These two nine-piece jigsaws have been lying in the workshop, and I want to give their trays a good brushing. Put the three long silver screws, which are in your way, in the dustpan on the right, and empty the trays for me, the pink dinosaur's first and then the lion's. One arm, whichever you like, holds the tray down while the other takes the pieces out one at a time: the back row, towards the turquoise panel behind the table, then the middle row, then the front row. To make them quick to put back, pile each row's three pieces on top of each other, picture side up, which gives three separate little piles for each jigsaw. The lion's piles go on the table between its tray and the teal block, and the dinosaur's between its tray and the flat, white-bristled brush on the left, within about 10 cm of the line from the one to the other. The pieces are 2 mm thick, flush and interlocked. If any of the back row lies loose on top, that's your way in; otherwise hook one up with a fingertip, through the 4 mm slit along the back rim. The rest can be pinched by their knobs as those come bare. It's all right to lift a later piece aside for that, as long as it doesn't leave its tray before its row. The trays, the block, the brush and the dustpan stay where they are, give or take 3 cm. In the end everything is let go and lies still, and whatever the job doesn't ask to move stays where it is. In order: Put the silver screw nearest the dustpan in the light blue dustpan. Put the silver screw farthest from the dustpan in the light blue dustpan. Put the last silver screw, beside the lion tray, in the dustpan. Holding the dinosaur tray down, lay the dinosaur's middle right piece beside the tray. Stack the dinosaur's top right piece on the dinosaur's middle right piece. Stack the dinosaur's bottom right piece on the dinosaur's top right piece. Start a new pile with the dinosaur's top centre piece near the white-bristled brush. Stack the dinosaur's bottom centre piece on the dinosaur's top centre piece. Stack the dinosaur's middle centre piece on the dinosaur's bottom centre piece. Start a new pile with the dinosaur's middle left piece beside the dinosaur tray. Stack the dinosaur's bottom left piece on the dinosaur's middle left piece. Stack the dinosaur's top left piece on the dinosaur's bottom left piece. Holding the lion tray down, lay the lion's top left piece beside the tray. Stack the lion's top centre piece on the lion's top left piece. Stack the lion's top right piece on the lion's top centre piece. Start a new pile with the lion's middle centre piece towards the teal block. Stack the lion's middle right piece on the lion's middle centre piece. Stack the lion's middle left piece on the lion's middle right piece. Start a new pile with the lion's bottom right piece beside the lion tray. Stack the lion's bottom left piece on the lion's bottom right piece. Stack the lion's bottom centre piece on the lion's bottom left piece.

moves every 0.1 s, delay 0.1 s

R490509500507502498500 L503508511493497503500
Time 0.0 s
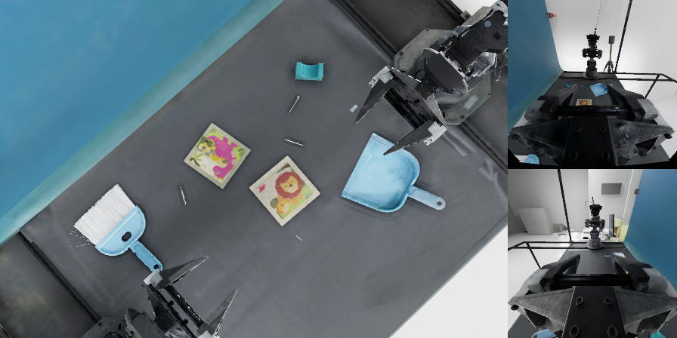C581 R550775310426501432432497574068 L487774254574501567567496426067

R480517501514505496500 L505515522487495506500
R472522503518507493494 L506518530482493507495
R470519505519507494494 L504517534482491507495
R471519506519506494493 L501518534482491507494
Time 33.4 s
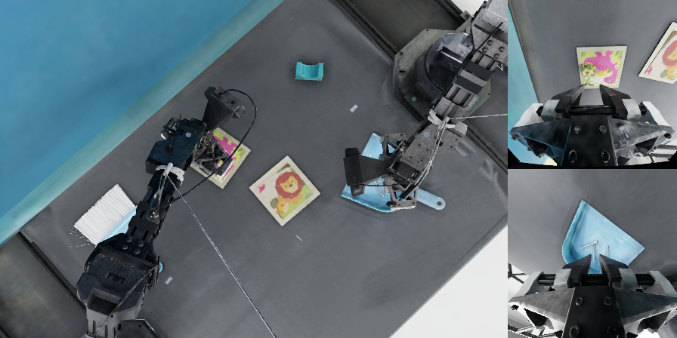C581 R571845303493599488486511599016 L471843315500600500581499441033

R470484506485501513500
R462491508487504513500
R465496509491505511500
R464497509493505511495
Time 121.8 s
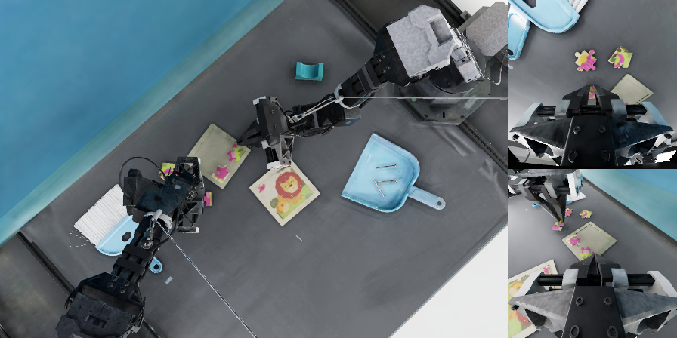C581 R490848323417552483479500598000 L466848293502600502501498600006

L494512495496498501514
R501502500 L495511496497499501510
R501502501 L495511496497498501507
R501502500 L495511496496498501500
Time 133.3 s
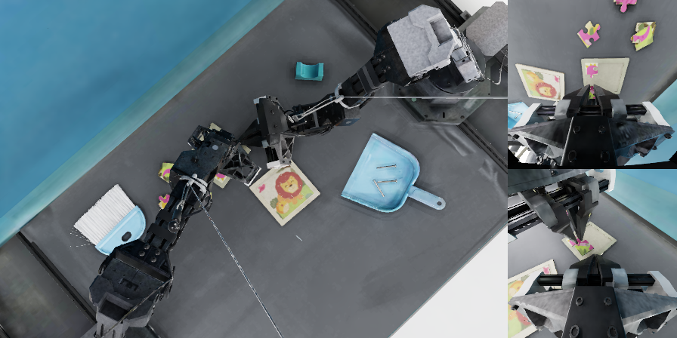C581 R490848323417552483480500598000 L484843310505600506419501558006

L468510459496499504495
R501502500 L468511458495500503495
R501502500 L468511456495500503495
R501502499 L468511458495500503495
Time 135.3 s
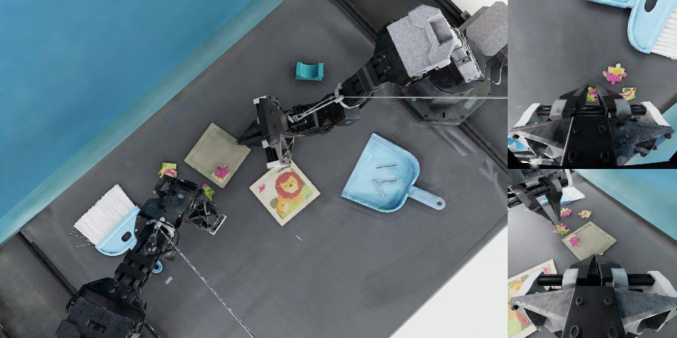C581 R490848323417552483480500598000 L467849288501600502418500558015

R501502500 L522490530
R501502500 L527494533
R501503500 L525495529
R501503500 L524497526
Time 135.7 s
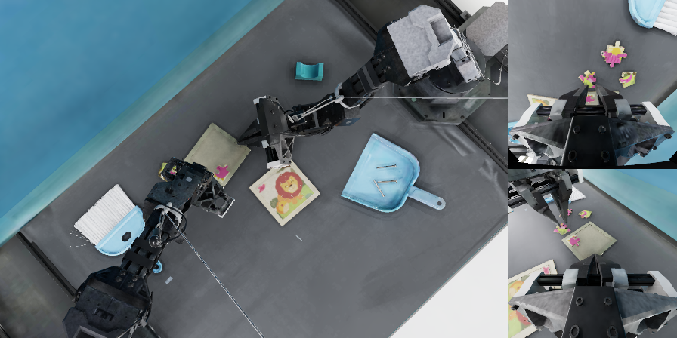C581 R490848323417552483480500598000 L474847299502600503418500557015

R500502500 L522498525
R501503500 L521498523
R501502500 L518498519
R501502500 L515496514
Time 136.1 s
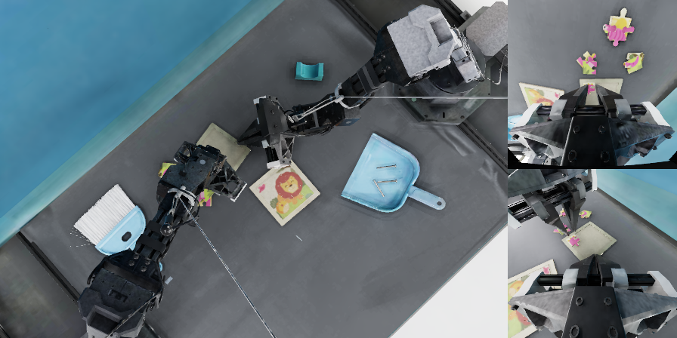C581 R490848323417552483480500598000 L479847306502600502418500557015

R501503500 L513496512
R501502500 L513496511
R501503499 L512496511
R502503499 L512496509
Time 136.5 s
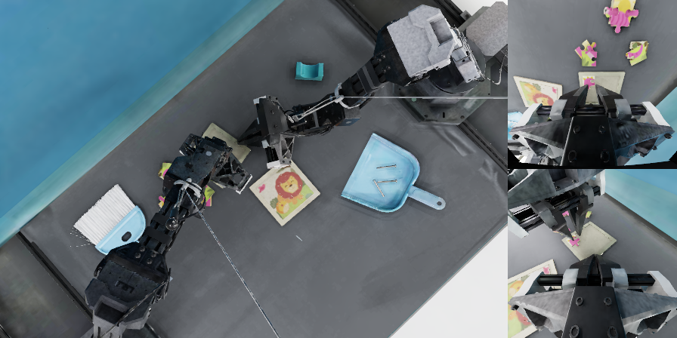C581 R490848323417552483480500598000 L481848309501600502418500557015

R501502499 L513495509
R501503500 L511495509
R501502500 L511496509
R501502499 L509496506
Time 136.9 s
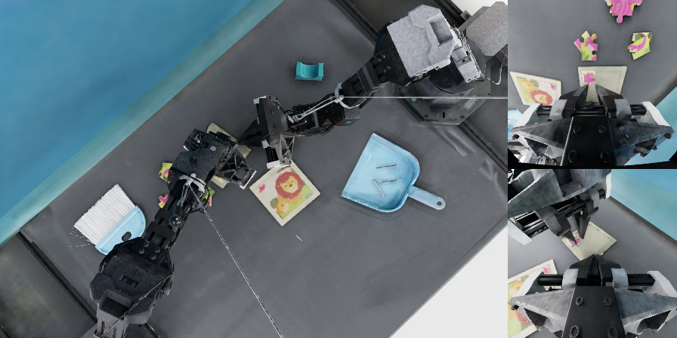C581 R490848323417552483480500598000 L483848312501600502418500558015

R501502500 L509494504
R500502500 L507495503
R501503499 L507494503
R501502500 L506495503
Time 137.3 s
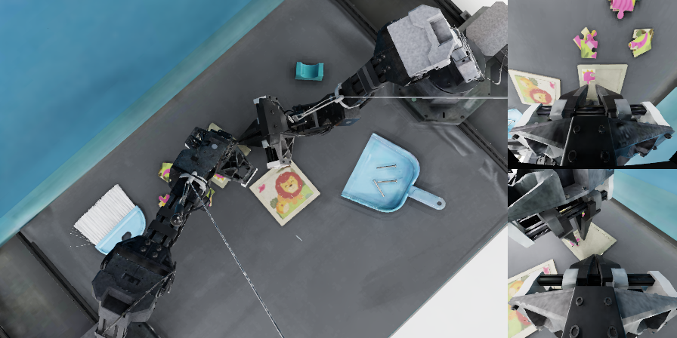C581 R490848323417552483480500598000 L483848312501600502418500558015

R501502500 L507494502
R501502499 L506495501
R500502500 L504497501
R501502499 L501496502
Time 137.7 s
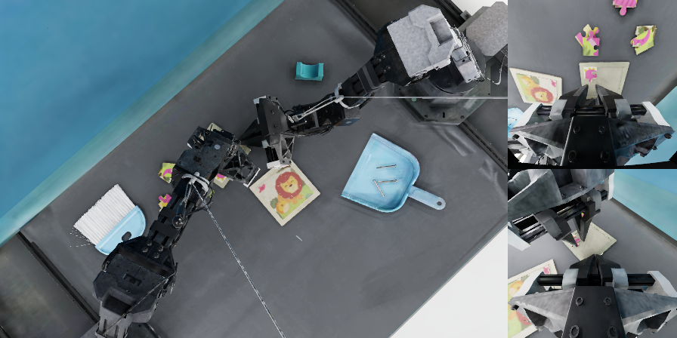C581 R490848323417552483480500598000 L485847312502600503419500558015

L500498502
R501502500
R501502500
R501503499
R500502499
L499503498499500500500
R501502500 L499505497498501500500
R500502499 L499507496
R500502500 L499509496497500501500
R501503500 L499512495497500501500
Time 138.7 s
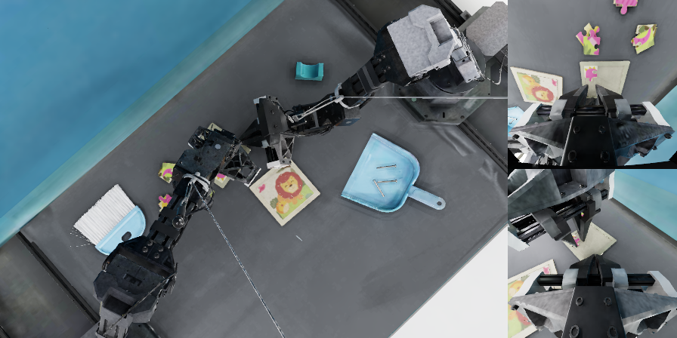C581 R490848323417552483480500598000 L485847312502600502418500558015

R501502500 L499514495497501501500
R501502500 L498512496
R501502500 L498509497
R501502500 L499507497
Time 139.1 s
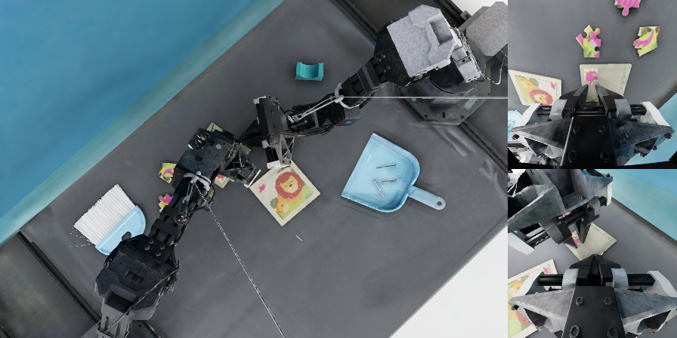C581 R490848323417552483480500598000 L485849312501600501418500558015

R501503500 L499507496
R501502500 L499508495
R501502500 L499506497
R500502500 L498503498
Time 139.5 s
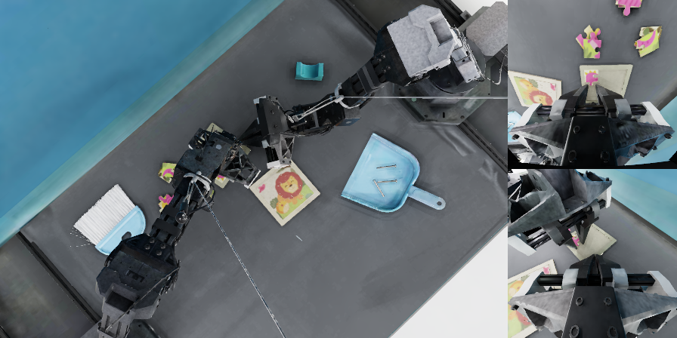C581 R490848323417552483480500598000 L484851311501600500419501558015

R500502499 L499502498
R501502500 L499502498
R501502500 L499502499
R500502500 L499502499
R501502500 L500502498
R501502499
R501502499
hold
R500502500 L500501499499499500485
R501502500 L500500500499500500485
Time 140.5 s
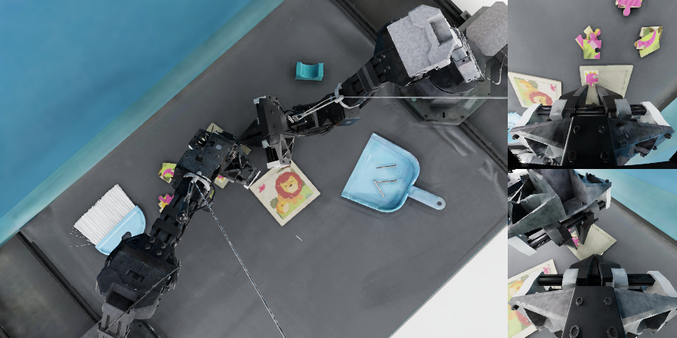C581 R490848323417552483480500598000 L484851311501600500419501558006

R500502499 L501501499499500500494
R501502500 L501501498499500501495
R500502500 L501501499499500501495
R501502500 L501500499
R501503500 L501499499500500500495
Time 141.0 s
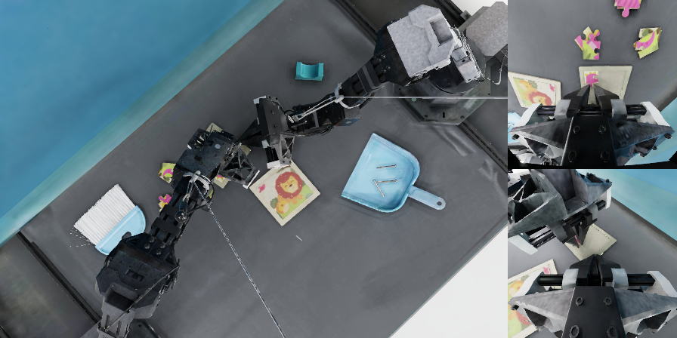C581 R490848323417552483480500598000 L484851311501600500419501558006

R500503500 L502496500
R500502499 L503494501501500499495
R501502500 L502492501
R501502500 L503489502502500499495
R500502500 L503486503503500498495
R500502499 L503483504503500498495
R501503500 L504483504503500498495
R500502500 L503484504503500499495
R501502499 L503485504503500499495
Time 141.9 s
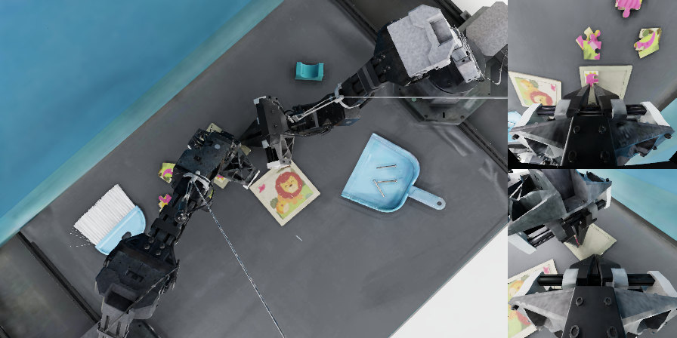C581 R490848323417552483480500598000 L484850311501600500419501558006

R501502499 L503485505503500499495
R500502500 L503485504503500499495
R501503500 L503485504503500499495
R501502500 L502488505503500499495
R501502500 L501493504
R501503500 L501496503
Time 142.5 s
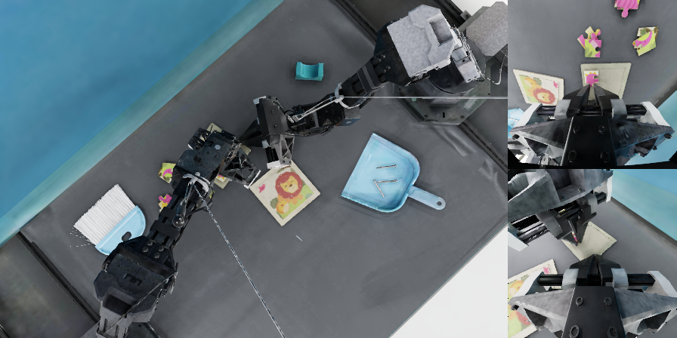C581 R490848323417552483480500598000 L485847311502600501419501558006

R500502500 L501497503
R500502499 L501498502
R501502499 L501499502
R500502500 L501499502
R500502500
R500502500
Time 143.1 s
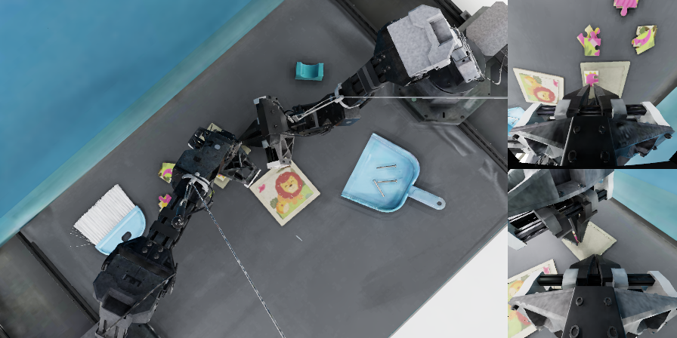C581 R490848323417552483480500598000 L485847312502600502419501558006

R501502500
R501502499
R501502500
R501502500
R501502500 L493499492
R501502499 L487498484
R500502500 L483500477
R501502499 L481502477498500501495
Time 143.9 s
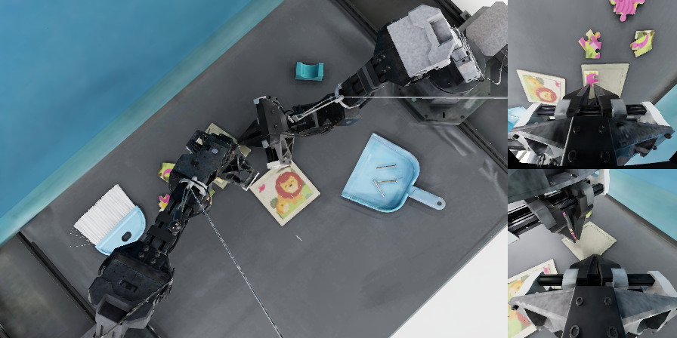C581 R490848323417552483480500598000 L483845308503600504419500558006

R501502500 L482503481
R501502500 L483503484
R501502500 L486504487
R501502500 L487507490
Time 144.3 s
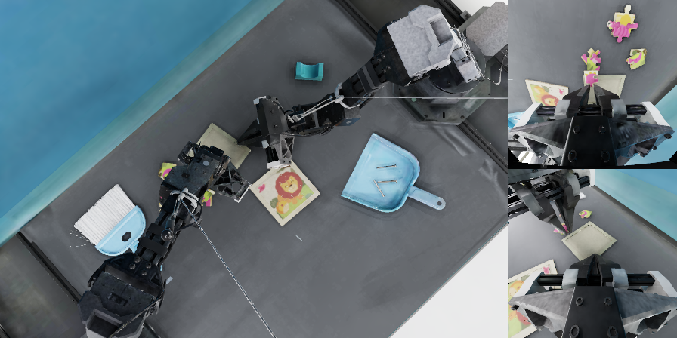C581 R490848323417552483480500598000 L480845304503600503419500558006

R501502499 L489509491
R501502500 L490511491497500501495
R501503500 L490510492497500501495
R501502499 L491511491497500501495
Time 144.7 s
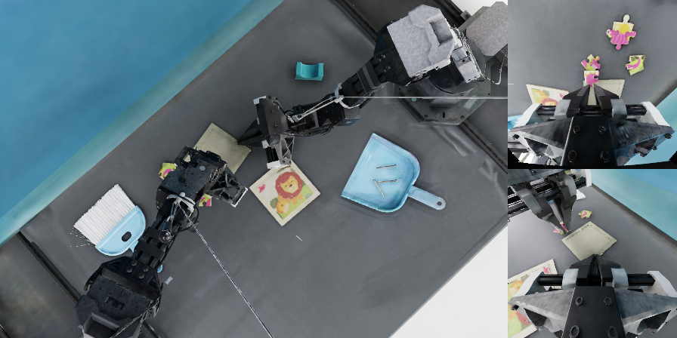C581 R490848323417552483480500598000 L478846302502600503419500558006

R501502500 L491510492
R501502500 L492508494
R500502500 L493507496
R500502499 L494506496
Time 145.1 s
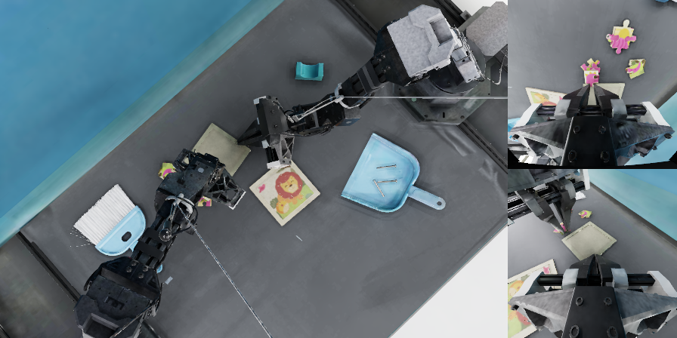C581 R490848323417552483480500598000 L477847301502600502419500558006

R500502500 L494506495
R500502499 L494505496
R500502500 L495504497
R501502500 L497504497
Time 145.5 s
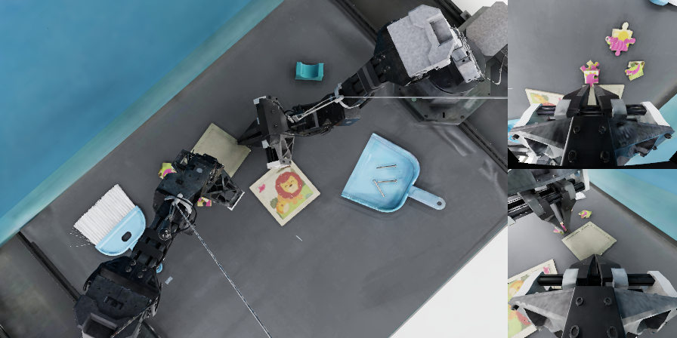C581 R490848323417552483480500598000 L476848300502600501419501558006

R501502499 L499503498
R501503500 L499502499
R500502500
R501502499
R501502500
R501502499
R501502499
R501503500
R501503499
R501502500
R500502500
R500502500
R501502500
R501503499
R501502499
R501502500
hold
R501503500
R500502499
R501502500
R501503500
R500502500
R500502500
R501502499
R500502499
R500502500
R501502500
R501502500
R500502500
R500502500
R501502499
R501502500
R501503500
R502503499 L500501499
R501502499 L500503499500500501495
R500502500 L500504499
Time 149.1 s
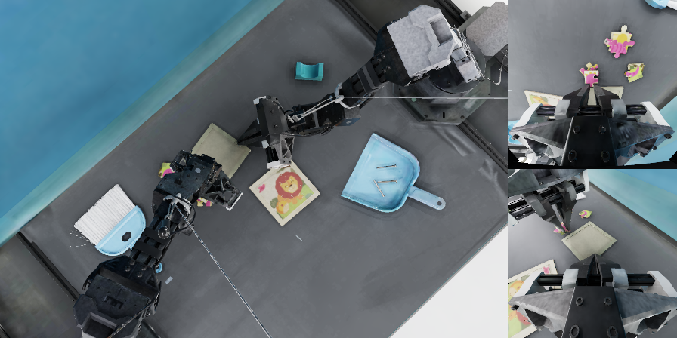C581 R490848323417552483480500598000 L476849300502600501419501558006

R501502500 L500504498
R501502500 L501503498499500501516
R501502500 L501502498499500500516
R500502500 L501500499499500500512
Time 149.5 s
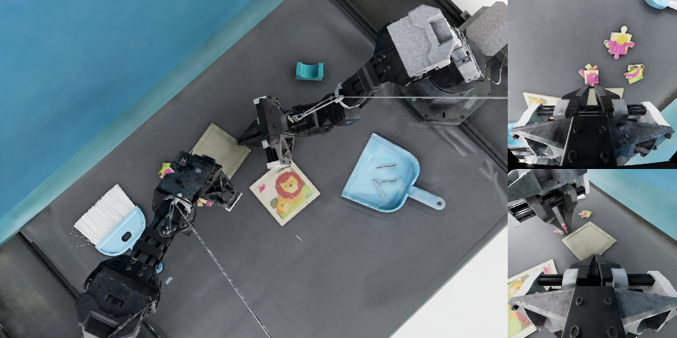C581 R490848323417552483480500598000 L475850299501600500419501558019

R500502500
R501503500
hold
L502499501
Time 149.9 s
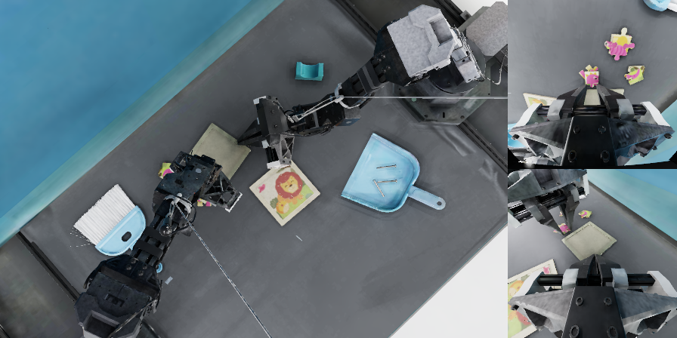C581 R490848323417552483480500598000 L475850299501600499419501558020

R500502499 L502501501
R501502500 L502500502
R501502499 L502501501
R500503500 L501502500
R501502500
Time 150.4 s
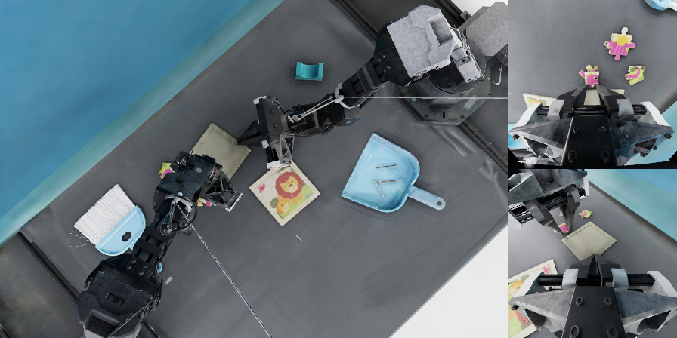C581 R490848323417552483480500598000 L475850299501600499419501558020

R500502499
R501502500 L500500498499500501500
R501503500 L499500496
R500502500 L498501494498500501500
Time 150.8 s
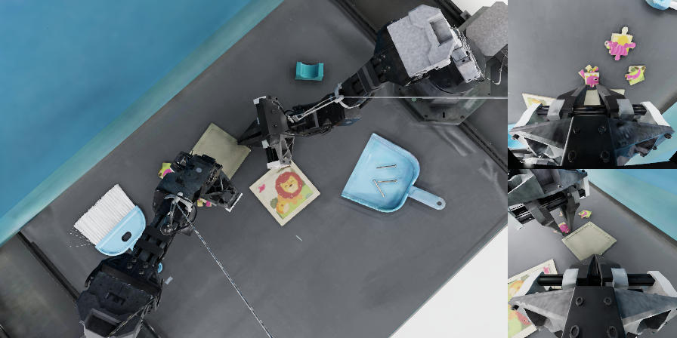C581 R490848323417552483480500598000 L475851299501600499419501558020

R501502500 L497500494498500502500
L497500493497500502500
R501502500 L497500494497500502500
R501502500 L497500495
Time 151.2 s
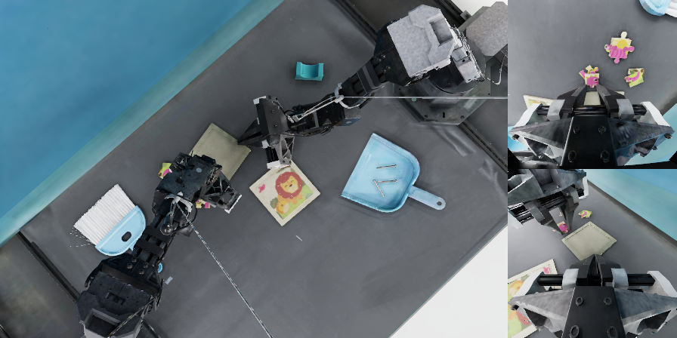C581 R490848323417552483480500598000 L474851298499600496419501558020

R501502500 L499500498
R501503500
R500502499
R500502500
R501502500
R501502500
R500502500
R501502500
R500502500
R501502500
R501502500
R501502500
R501502499
R500502500
R501502499
R501502500
R500502500
R501503500
R501503500
R501502500
R501503499
R501502500
R501502500 L501499500
R501502500 L501499501501500499500
R501503500 L501499500501500499520
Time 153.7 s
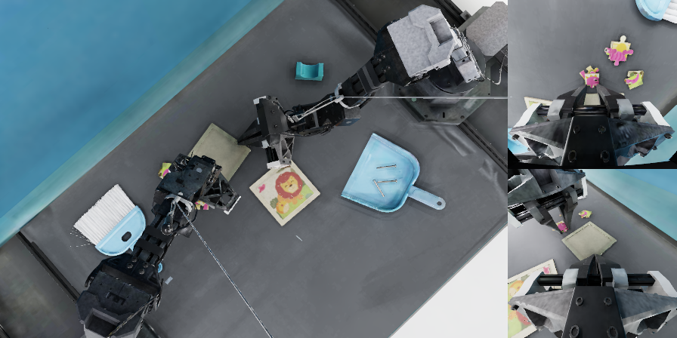C581 R490848323417552483480500598000 L474851297498600495419501558020

L501498501501500499520
R501502500 L500499500501500500512
R501502500
R501502500
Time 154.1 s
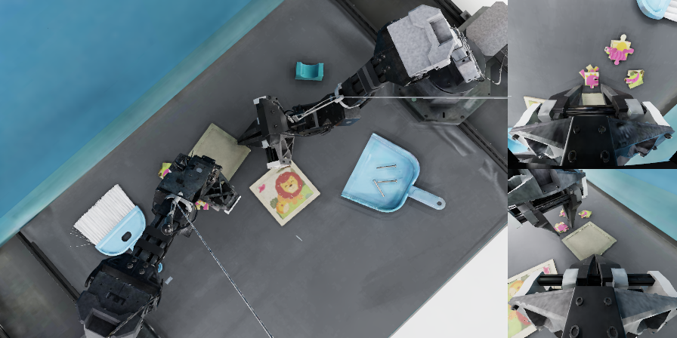C581 R490848323417552483480500598000 L474851297498600496419501558040

R500502500
R500502500
R501502499 L498498499501501499500
R501502500 L498498498502502499500
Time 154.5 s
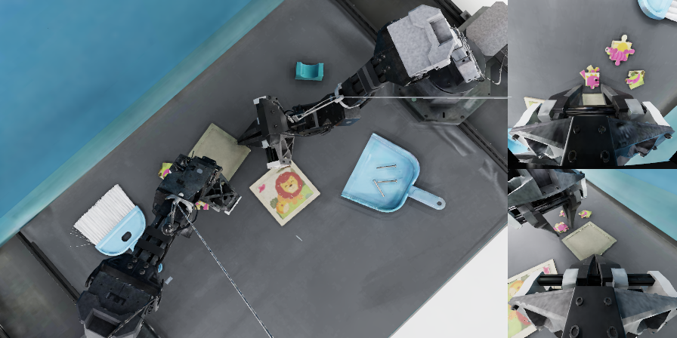C581 R490848323417552483480500598000 L474851297498600496419501558040

R501502500 L498498497504502498500
R500502499 L499499497504503498500
R500502499 L499499499503502498500
R500502499
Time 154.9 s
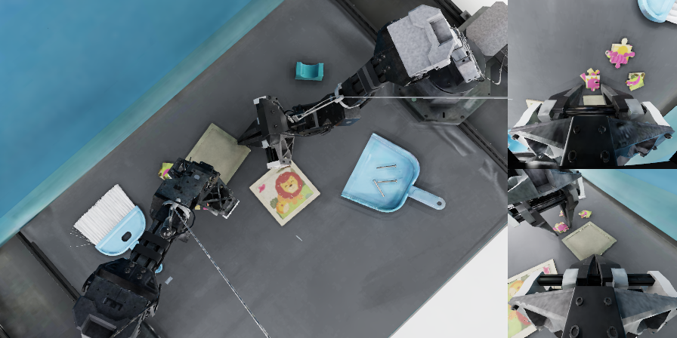C581 R490848323417552483480500598000 L474851296500600500420500560040

R501502499
R500502500
R501502500
R501502500 L499498500
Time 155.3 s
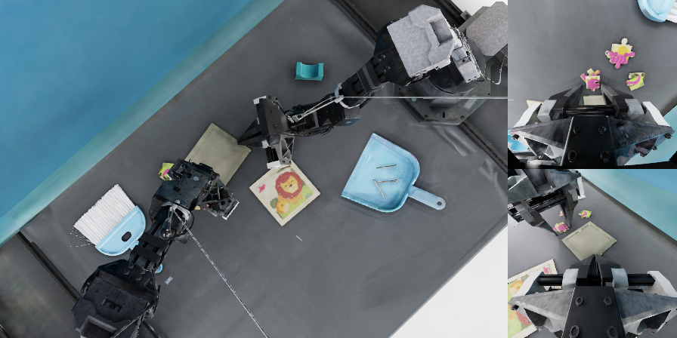C581 R490848323417552483480500598000 L474851296500600500420500560040

R501502500
R501502499
hold
R501502500
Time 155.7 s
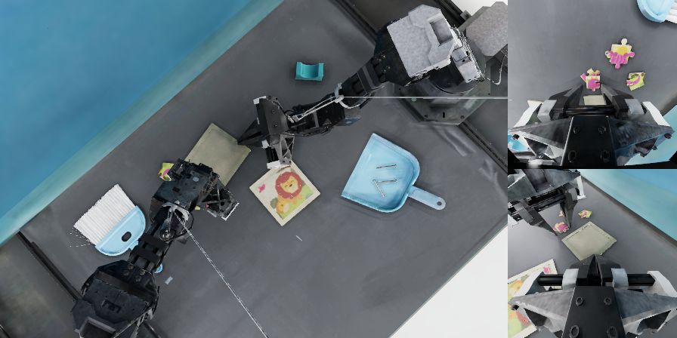C581 R490848323417552483480500598000 L473851295501600500420500560040

R501502500
R501502500
R500502499
R501502500
R500502500
R500503500
R500502499
R500502500
R500502500
R500502499
R501502499
R501502500
R501502500 L500500500500500500479
R501502499 L500500500500500500479
R501503499 L500500500500500500488
R500503500 L500500500500500500493
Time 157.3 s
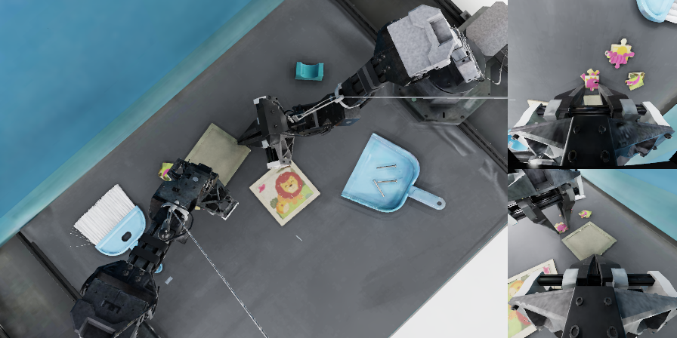C581 R490848323417552483480500598000 L473851296501600500420500560028

R501502500 L500500500500500500493
R501502500 L500500501500500500492
R500502500 L500499500
R500502500 L500497502501500500490
R500502500 L501494502
R500502500 L502493503502500499490
